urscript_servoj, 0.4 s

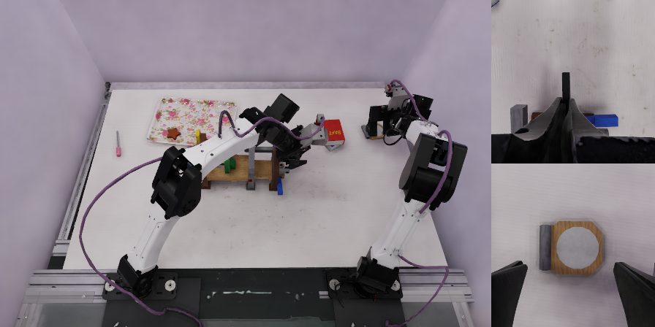R joints -21 121 84 -7 -23 -20, 517 -450 61, 76 11 -64, 15 -99 0, 85. L joints -46 130 120 -44 29 35, 337 -137 127, 1 -70 -71, -100 0 -1, 7. Camera -189 24 952, 53 -1 -85, 0 -100 0
servoj([-0.3686, 2.1150, 1.4669, -0.1306, -0.3957, -0.3536]) # right
rq_move(2) # right
servoj([-0.8053, 2.2768, 2.0961, -0.7753, 0.5030, 0.6063]) # left
rq_move(236) # left

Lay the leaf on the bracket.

servoj([-0.3686, 2.1151, 1.4669, -0.1332, -0.3957, -0.3536]) # right
rq_move(0) # right
servoj([-0.7967, 2.2700, 2.1001, -0.7988, 0.5378, 0.6312]) # left
rq_move(255) # left
